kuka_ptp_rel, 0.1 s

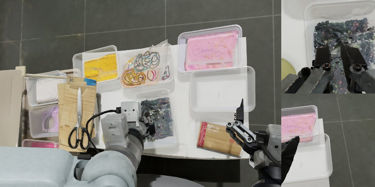R joints 24 12 -94 130 93 10 54, 454 -296 201, 79 -7 -61, -9 -100 0, 92. L joints -25 -76 89 -102 -148 -16 -70, 421 2 83, 35 9 -93, 7 -100 -7, 13. Camera 448 -200 700, 4 33 -94, 1 -94 -33

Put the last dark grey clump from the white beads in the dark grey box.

R: GRIP(92.2)
L: PTP_REL {A1 2.42, A2 0.03, A3 -1.02, A4 1.23, A5 2.45, A6 -0.03, A7 0.15}
L: GRIP(0.0)
